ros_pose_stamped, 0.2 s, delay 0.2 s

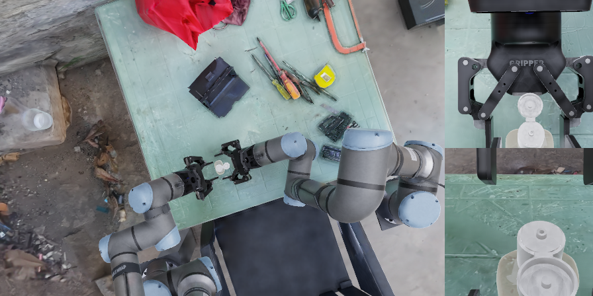R 315 111 45, 0 82 -58, 100 -1 0, 79. L 315 136 135, 0 -65 -76, -100 1 0, 48. Camera 382 38 1694, -1 3 -100, -32 -95 -2
right_pose: {position: {x: 0.3150, y: 0.1108, z: 0.0445}, orientation: {x: -0.630, y: -0.626, z: -0.326, w: 0.324}}
right_gripper: {position: 0.0788}
left_pose: {position: {x: 0.3147, y: 0.1356, z: 0.1347}, orientation: {x: 0.662, y: -0.666, z: 0.242, w: 0.244}}
left_gripper: {position: 0.0476}

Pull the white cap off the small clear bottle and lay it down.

right_pose: {position: {x: 0.3149, y: 0.1166, z: 0.0399}, orientation: {x: -0.631, y: -0.625, z: -0.326, w: 0.324}}
right_gripper: {position: 0.0782}
left_pose: {position: {x: 0.3147, y: 0.1356, z: 0.1347}, orientation: {x: 0.662, y: -0.667, z: 0.242, w: 0.244}}
left_gripper: {position: 0.0470}
